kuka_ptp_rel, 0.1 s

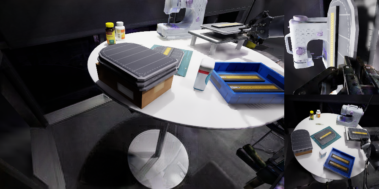R joints -35 19 7 -132 149 138 106, 611 -259 120, 94 -9 -33, -33 3 -94, 15. Camera 289 508 273, 64 -44 -63, -54 -84 4

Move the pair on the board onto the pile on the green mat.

PTP_REL {A1 0.32, A2 -0.28, A3 0.76, A4 -0.09, A5 -1.54, A6 0.37, A7 0.80}
GRIP(0.0)
